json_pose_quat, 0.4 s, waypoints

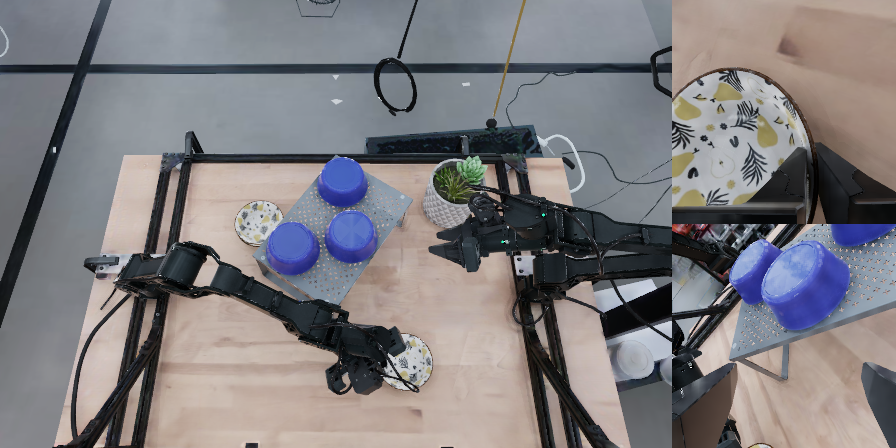R 30 -190 233, 10 89 -45, 68 -39 -62, 66. L -197 -88 49, -33 -57 -76, -45 80 -40, 4. Camera -300 -5 1033, 42 2 -91, 1 -100 -1
{"right": {"position": [0.030, -0.190, 0.233], "rotation": [0.470, -0.802, -0.288, -0.230], "gripper": 0.066}, "left": {"position": [-0.197, -0.088, 0.049], "rotation": [0.231, 0.180, -0.919, 0.263], "gripper": 0.004}}

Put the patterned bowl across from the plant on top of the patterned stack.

{"left": {"position": [-0.169, -0.059, 0.132], "rotation": [0.229, 0.189, -0.906, 0.301], "gripper": 0.000}}
